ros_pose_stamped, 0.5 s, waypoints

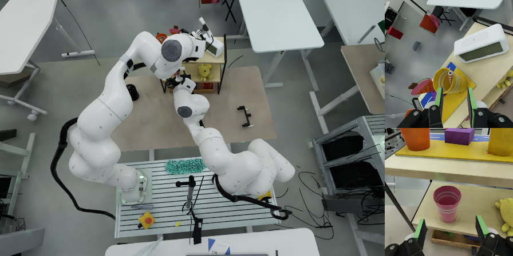R 544 36 270, 93 5 -37, 8 -99 6, 82. L 558 -55 497, 75 -26 -61, -64 -55 -55, 36. Camera -149 -4 1176, 35 -2 -93, -9 -100 -2
right_pose: {position: {x: 0.5438, y: 0.0358, z: 0.2697}, orientation: {x: 0.828, y: 0.051, z: 0.559, w: 0.002}}
right_gripper: {position: 0.0819}
left_pose: {position: {x: 0.5575, y: -0.0551, z: 0.4969}, orientation: {x: -0.766, y: 0.467, z: -0.432, w: 0.093}}
left_gripper: {position: 0.0357}

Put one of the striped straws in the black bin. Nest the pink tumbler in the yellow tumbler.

right_pose: {position: {x: 0.5540, y: 0.0444, z: 0.2691}, orientation: {x: 0.822, y: 0.034, z: 0.568, w: -0.022}}
left_pose: {position: {x: 0.5569, y: -0.0552, z: 0.4972}, orientation: {x: -0.766, y: 0.467, z: -0.432, w: 0.093}}
